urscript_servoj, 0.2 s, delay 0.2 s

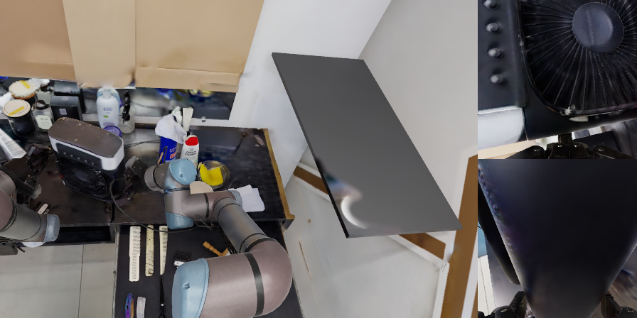R joints 114 -44 82 -154 -54 131, 614 281 83, 9 67 -74, 99 -13 0, 81. L joints 107 -52 121 -234 -120 -76, 626 489 189, 95 -24 -21, -17 16 -97, 1. Camera 1 5 1121, 64 -7 -76, 16 -96 22
servoj([1.9908, -0.7661, 1.4290, -2.6857, -0.9469, 2.2790]) # right
rq_move(20) # right
servoj([1.8605, -0.9043, 2.1042, -4.0926, -2.1000, -1.3207]) # left
rq_move(253) # left

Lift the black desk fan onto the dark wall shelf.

servoj([1.9280, -0.9536, 1.6394, -2.7440, -0.9628, 2.3336]) # right
rq_move(137) # right
servoj([1.7616, -1.0317, 2.1357, -3.9943, -2.1164, -1.3159]) # left
rq_move(255) # left
